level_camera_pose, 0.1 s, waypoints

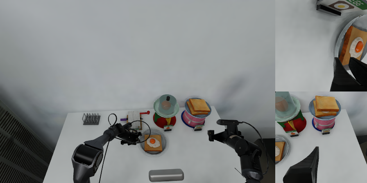R 406 699 381, 6 72 69, 100 -2 -7, 95. L -26 897 433, 49 87 9, 85 -50 16, 23. Camera 959, -2 71 70, 100 2 0
R602675345506572569600498493095 L494724358549587509585450516023

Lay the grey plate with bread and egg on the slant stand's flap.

R601674346506571570600499493096 L494724358549587509585450516022
